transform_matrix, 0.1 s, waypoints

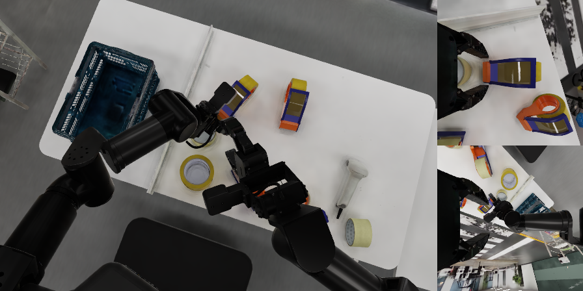R 432 -47 371, 49 55 -67, 58 37 73, 80. L 565 2 14, 38 -19 -91, -45 -89 0, 79. Camera 235 -78 1293, 18 4 -98, 30 -96 1
right matrix: -0.648 0.582 0.491 0.432 0.748 0.365 0.555 -0.047 0.144 0.726 -0.672 0.371; gripper: 0.080
left matrix: 0.810 -0.451 0.375 0.565 -0.407 -0.892 -0.195 0.002 0.423 0.005 -0.906 0.014; gripper: 0.079

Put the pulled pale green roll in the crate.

right matrix: -0.650 0.580 0.491 0.433 0.747 0.367 0.555 -0.047 0.142 0.727 -0.672 0.372; gripper: 0.079
left matrix: 0.810 -0.445 0.381 0.554 -0.398 -0.895 -0.198 0.007 0.430 0.009 -0.903 0.063; gripper: 0.080
